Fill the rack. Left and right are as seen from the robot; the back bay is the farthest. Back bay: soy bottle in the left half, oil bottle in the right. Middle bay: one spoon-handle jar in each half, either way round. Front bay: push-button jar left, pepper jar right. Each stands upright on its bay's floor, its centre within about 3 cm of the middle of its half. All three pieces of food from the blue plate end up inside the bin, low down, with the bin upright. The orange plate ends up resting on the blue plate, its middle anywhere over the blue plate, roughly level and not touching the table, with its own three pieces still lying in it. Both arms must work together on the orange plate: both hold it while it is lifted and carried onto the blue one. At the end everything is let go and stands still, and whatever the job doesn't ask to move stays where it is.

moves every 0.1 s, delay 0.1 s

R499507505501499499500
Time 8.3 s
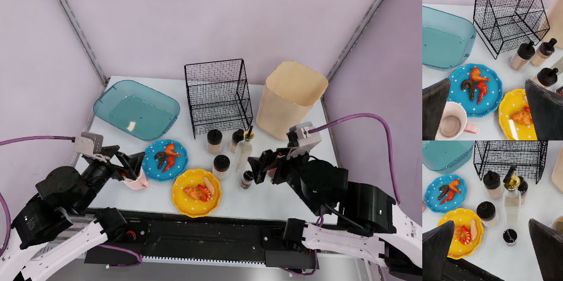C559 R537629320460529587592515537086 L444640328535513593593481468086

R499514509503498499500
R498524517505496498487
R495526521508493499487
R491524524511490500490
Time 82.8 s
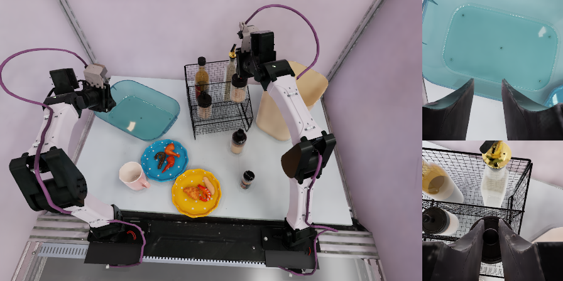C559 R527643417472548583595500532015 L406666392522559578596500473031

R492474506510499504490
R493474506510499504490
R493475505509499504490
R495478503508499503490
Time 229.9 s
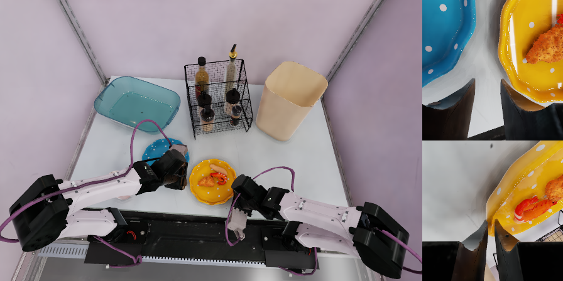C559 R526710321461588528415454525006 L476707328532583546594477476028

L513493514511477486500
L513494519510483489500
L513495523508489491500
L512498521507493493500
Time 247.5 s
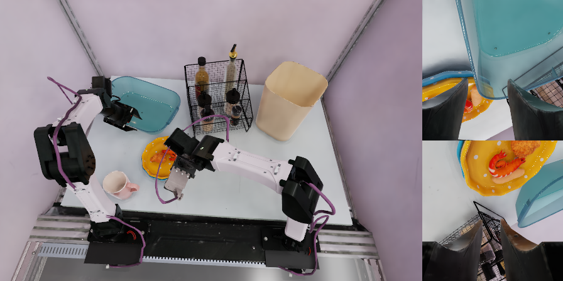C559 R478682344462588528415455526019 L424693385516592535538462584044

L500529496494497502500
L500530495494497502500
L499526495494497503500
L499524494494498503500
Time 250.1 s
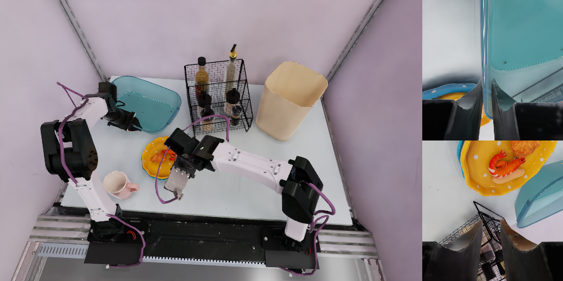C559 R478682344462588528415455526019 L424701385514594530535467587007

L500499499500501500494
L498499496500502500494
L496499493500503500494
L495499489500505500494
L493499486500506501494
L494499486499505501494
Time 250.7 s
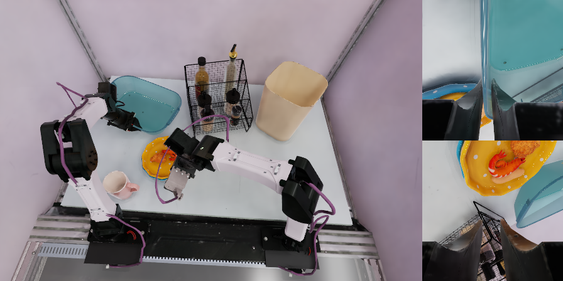C559 R478682344462588529415455526019 L424701384514594530537466587007

L494498485499505501494
L494498485499505500494
L493498483499505500494
L493498482499505500494
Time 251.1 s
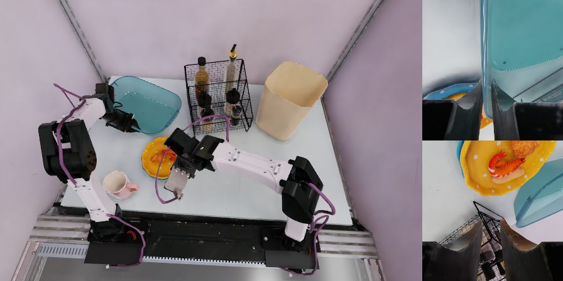C559 R478682344462588529415455526019 L423701383516594530541466585007

L493498482499504501494
L494498483499504501494
L496498486499503501494
L497498489
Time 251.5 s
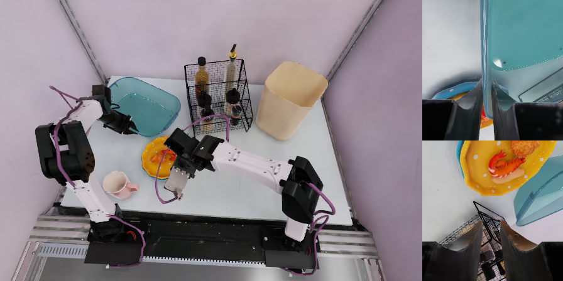C559 R478682344462588529415455526019 L421701380517594530543466583007

L497498491
L498499491
L498499491
L498499492
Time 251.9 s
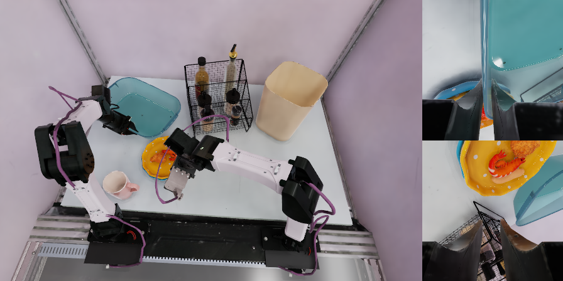C559 R478682344462588529415455526019 L421701380517594530544466583007

L498499494
L498500497
L499501499
hold
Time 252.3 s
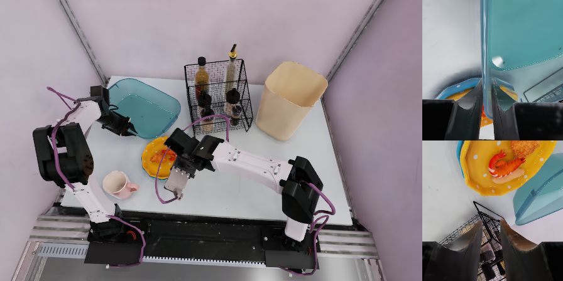C559 R478682344462588529415455526019 L421700378517594529545466583007

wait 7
L498501500499497500495
L496501500499495500495
L496501500499495500529
L497501500500495500529
L498500501500496499525
L501496505502497498500
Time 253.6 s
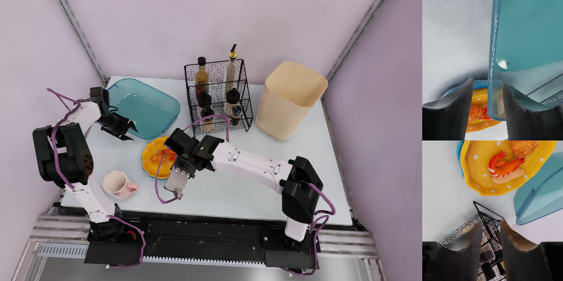C559 R478682344462588529415455526019 L419702377515595527544469584034

L502494507503498498500
L502494507503499498500
L501494506503500499500
L501495506503500499500
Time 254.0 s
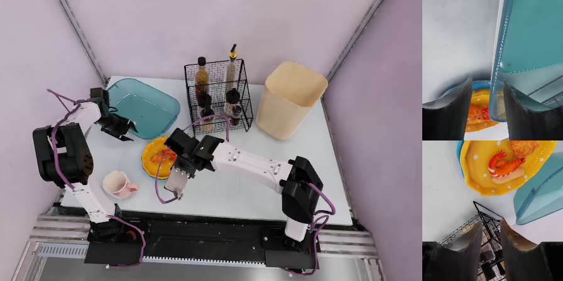C559 R478682344462588529415455526019 L419702376514595527542470586034

L501495506503501499500
L500488503
L499482500
L496471493502502500500
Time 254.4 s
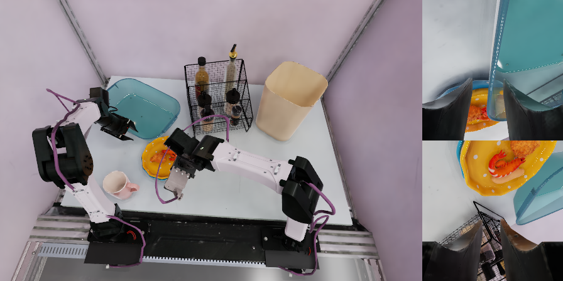C559 R478682344462588529415455526019 L419701377514595528541468585034

L494464485500503501500
L490472470499509503500
L488484458498515506500
L490497458496516506500
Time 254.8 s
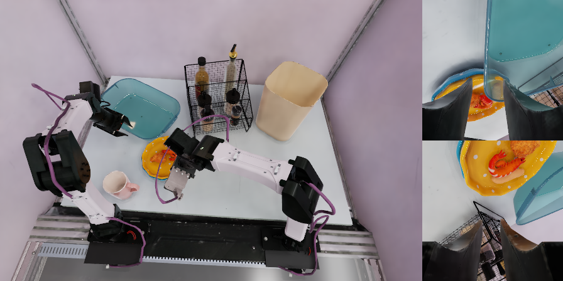C559 R478682344462588529415455526019 L416690375513593533543464583034

L493506452494517507500
L494509449494518508500
L492509445494518509500
L490504444496518511500
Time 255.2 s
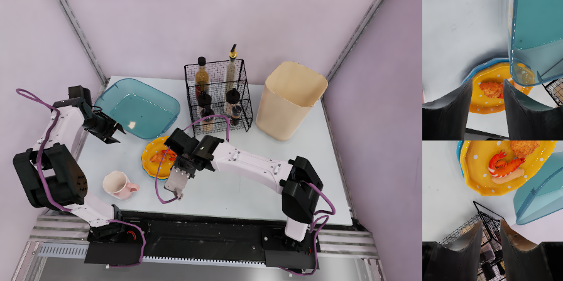C559 R478682344462588529415455526019 L413687364511594533555467577034

L489501445497517512500
L490502444497517513500
L493506457495513509500
L495506458495515510500
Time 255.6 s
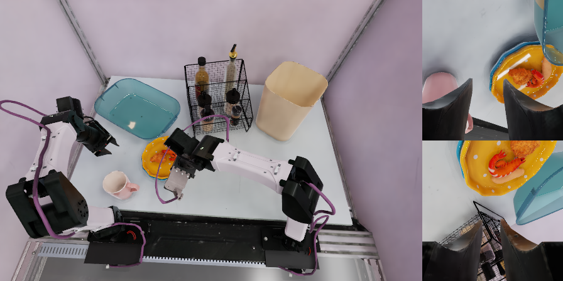C559 R478682344462588529415455526019 L410684350505593536567470568034

L496507456494516510500
L497508452493516510500
L498504448493518512500
L499502448493521513500
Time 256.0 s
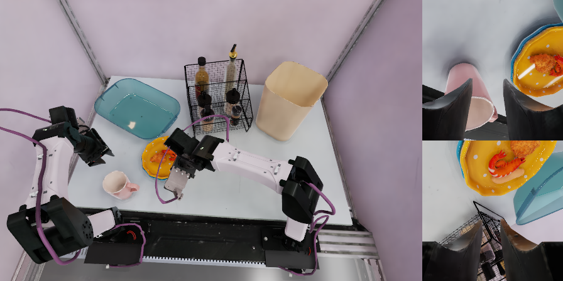C559 R478682344462588529415455526019 L408682339501592538577475559034

L500507457492518510500
L501509457491519510500
L502510457490521511500
L502512464489517509500
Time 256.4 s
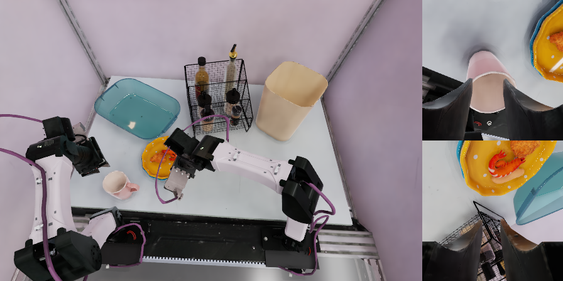C559 R478682344462588529415455526019 L409679329496591541587483546034

L502520470490514507500
L501528478490511505500
L501530483490509503500
L500527490492506502500
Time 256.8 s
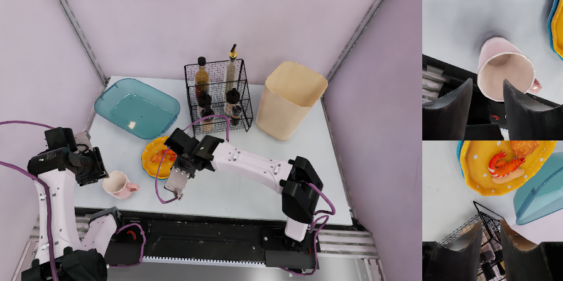C559 R478682344462588529415455526019 L409682321494592538592491537034

L498522497495505502500
L497523499496504502500
L497522500496504502500
L497519500496503502500
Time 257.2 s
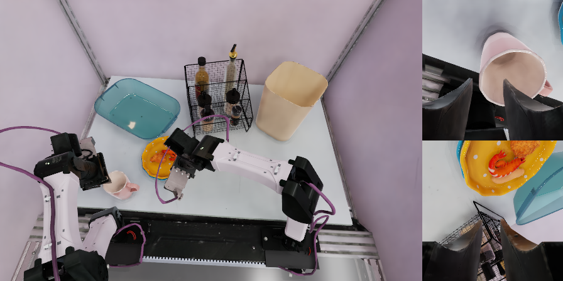C559 R478682344462588529415455526019 L410687319494593536593492535034

L497517501496503502500
L498518500496503502500
L498519499496503501500
L498517498496503501500
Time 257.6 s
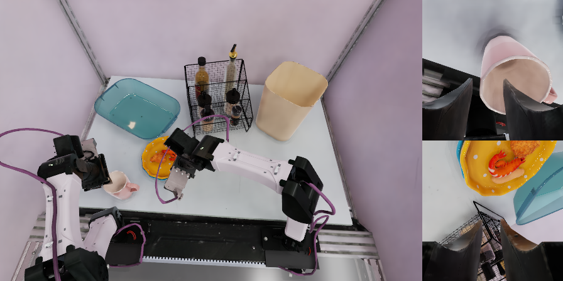C559 R478682344462588529415455526019 L409690320494593536593493535034

L498513498496503501500
L499510499496503501500
L499509498496503501500
L499510497496503501500
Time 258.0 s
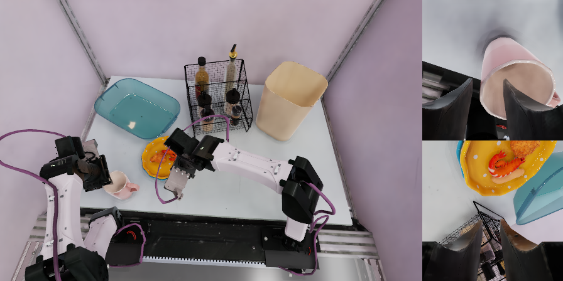C559 R478682344462588529415455526019 L409691320494593536593493535034

L499510497496503501500
L500509497496503501500
L499505498497502501500
L499503499
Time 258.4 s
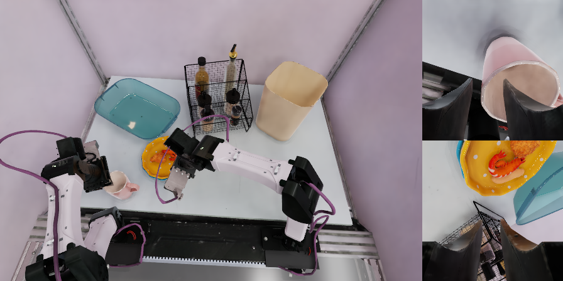C559 R478682344462588529415455526019 L409693319493593535594494534034

hold
hold
hold
hold
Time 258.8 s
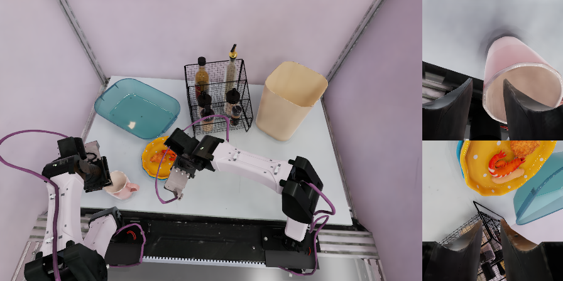C559 R478682344462588529415455526019 L409694319493594534594495533034

hold
L499500500
L498500499
L497500499
L496499499
L496499499500499499466
L497499499500499499466
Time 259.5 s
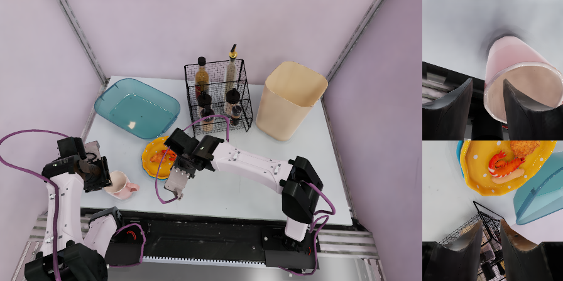C559 R478682344462588529415455526019 L408694319493594534595496532028

L499499500500499499479
L500499499500499499494
L500499499500499499494
L500499499500499499494
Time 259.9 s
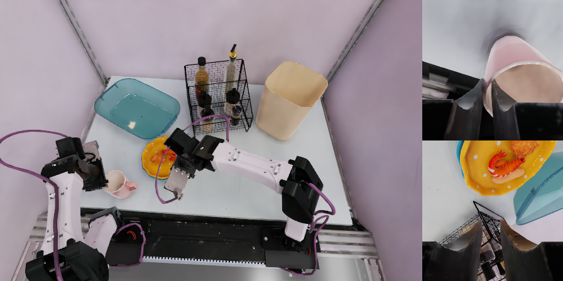C559 R478682344462588529415455526019 L407694319492594534595496532007

L503496502
L506493505500501499494
L512492511500508499494
L516492517500514499494
L520492522501518499494
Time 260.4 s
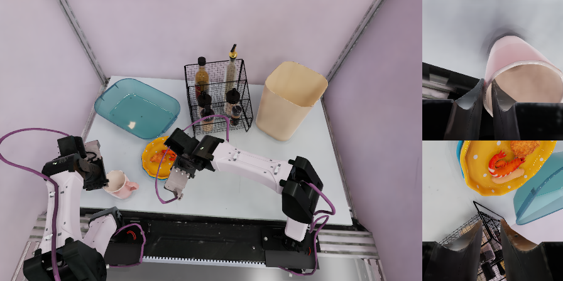C559 R478682344462588529415455526019 L409694320493594533596497528007

L520492524502520498494
L515493520503515498494
L514493520504515498494
L515494519504515498494
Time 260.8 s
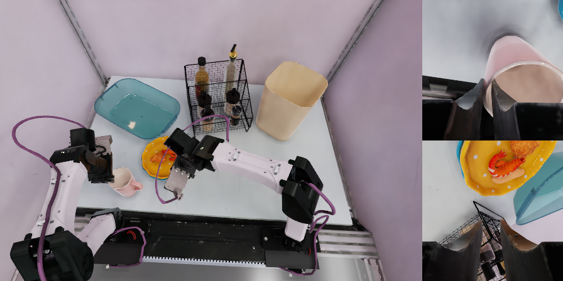C559 R478682344462588529415455526019 L413694324498595530599498513007

L517494520504516497494
L515494518504513497494
L513495516504510496494
L513496515504508496494
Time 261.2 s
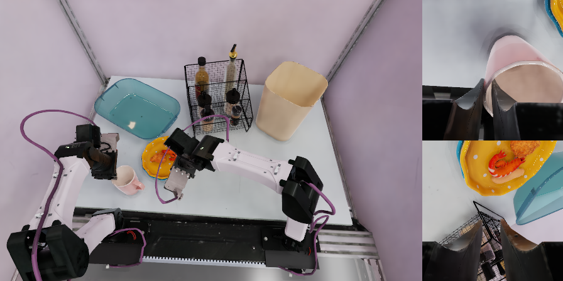C559 R478682344462588529415455526019 L415694327501595530600498501007

L514497515504508496494
L514497515504507496494
L513499514504506496494
L513500513503504496494
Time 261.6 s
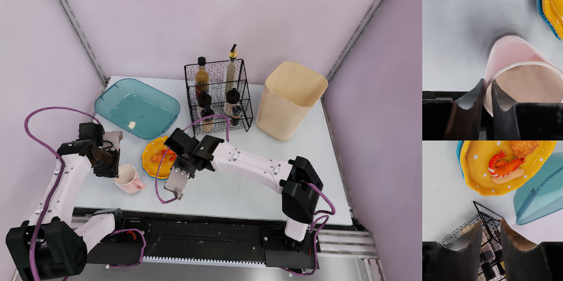C559 R478682344462588529415455526019 L416694329503595530600498496007

L512500512503503496494
L511500510503503496494
L510500508503502496494
L509500508503502496494
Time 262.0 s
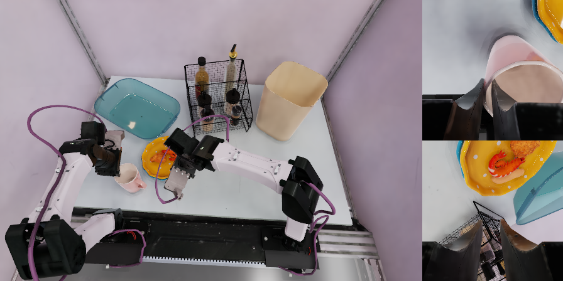C559 R478682344462588529415455526019 L417694330503595531600498494007

L509500508503502496494
L509500507503502496494
L508500506502501496494
L506500504501501497494
L504500501
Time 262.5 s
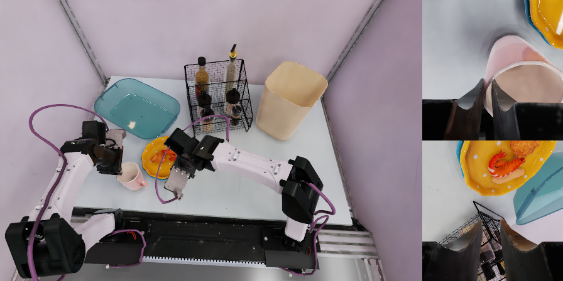C559 R478682344462588529415455526019 L418694332506594533600497492007

L502499499
L502499499
hold
hold
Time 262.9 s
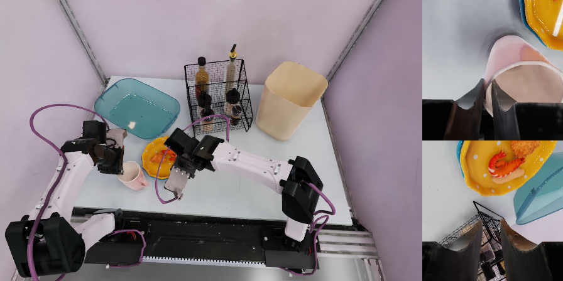C559 R478682344462588529415455526019 L419694332508594533599495491007

hold
L499499499
L499499499
L498499499
L498499499
L498499499
L498499499500499501524
L498499499500499501524
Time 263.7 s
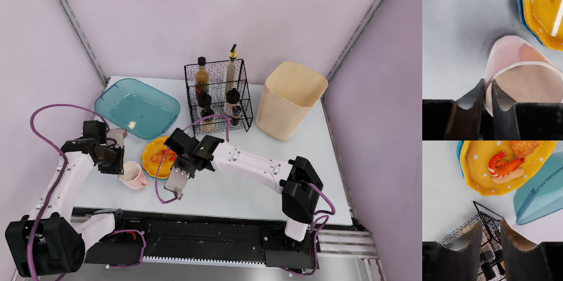C559 R478682344462588529415455526019 L420694332508594533599494491008

L498499499500499501521
L498499500
L498499500
L498499500
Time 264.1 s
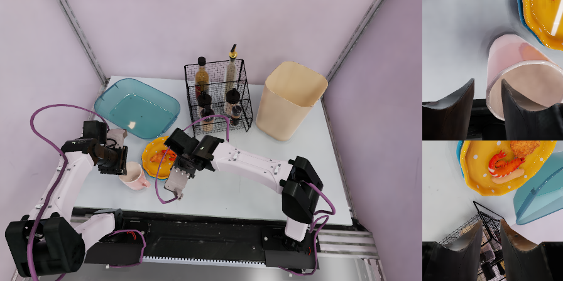C559 R478682344462588529415455526019 L420694332508594532599494492030

L498499500
L498499500
L498500500
L498493500
L499487500
L499474501
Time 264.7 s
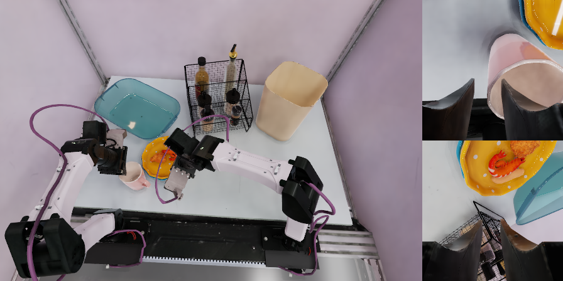C559 R478682344462588529415455526019 L420693332508594532600495492030

L499464502
L490459502
L482460500
L480471497497501500500
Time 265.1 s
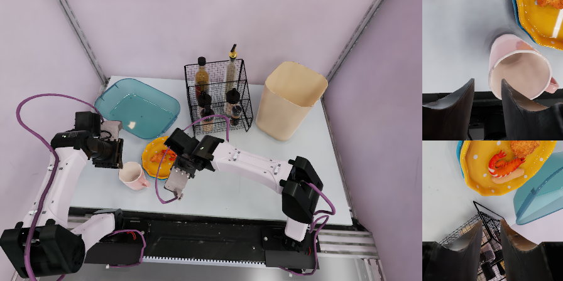C559 R478682344462588529415455526019 L418682334506593536600496493030

L482482496495503499500
L493494494495505498500
L499499496496505497500
L503501498498505497500
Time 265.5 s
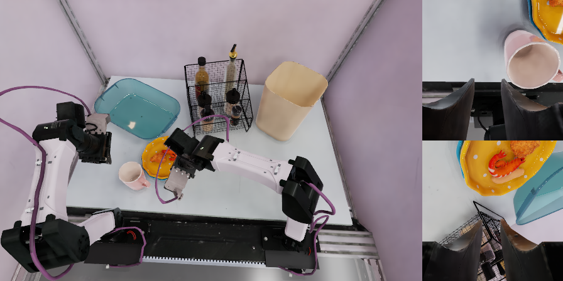C559 R478682344462588529415455526019 L412675334504594535600498495030

L503501500499504497500
L503501502500503497500
L502501502500503497500
L502500503500502498500
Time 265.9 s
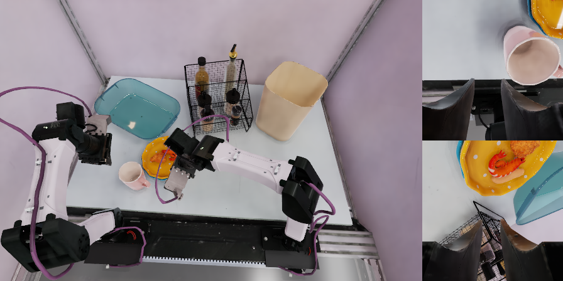C559 R478682344462588529415455526019 L412675333506594533600497493030

L501500502
L501499502
hold
hold
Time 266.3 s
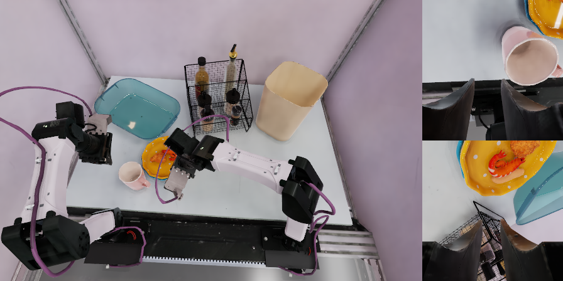C559 R478682344462588529415455526019 L413675333508594533600495491030

hold
hold
hold
hold
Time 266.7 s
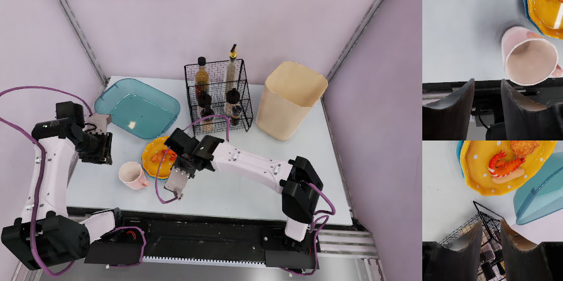C559 R478682344462588529415455526019 L413675333508594533599495491030

hold
hold
hold
hold
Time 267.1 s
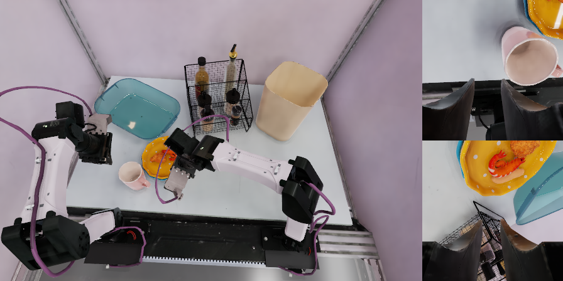C559 R478682344462588529415455526019 L413675333508594533599495491030

hold
hold
hold
hold
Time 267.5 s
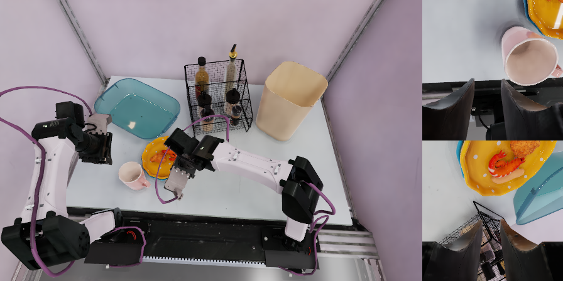C559 R478682344462588529415455526019 L413675334508594533599495491030

done
